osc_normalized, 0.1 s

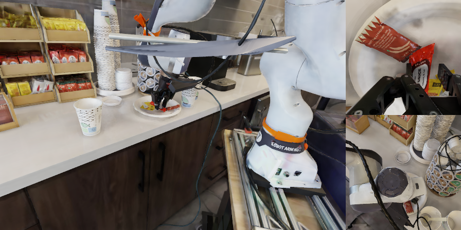R 436 -239 18, 19 -12 -97, 58 82 1, 43. Camera 267 536 397, 12 -88 -47, -98 -18 9

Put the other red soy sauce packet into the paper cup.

[-0.012, 0.011, -0.016, 0.005, 0.009, 0.003, 0.06]
